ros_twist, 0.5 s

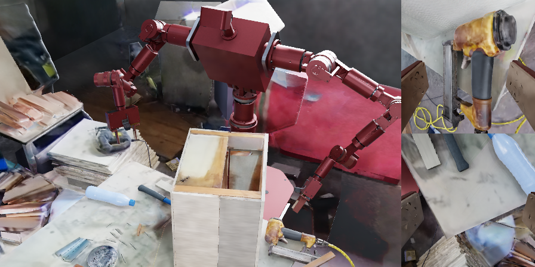R 336 -364 254, 17 23 -96, 85 -53 3, 74. L 281 436 136, 64 -31 -70, -77 -26 -59, 62. Camera 1680 739 1450, -73 -39 -56, -47 88 0

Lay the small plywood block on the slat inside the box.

right_twist: {linear: {x: -0.046, y: 0.157, z: -0.177}, angular: {x: 0.62, y: -0.11, z: 0.64}}
right_gripper: {position: 0.074}
left_twist: {linear: {x: 0.000, y: 0.000, z: 0.000}, angular: {x: 0.00, y: 0.00, z: 0.00}}
left_gripper: {position: 0.060}
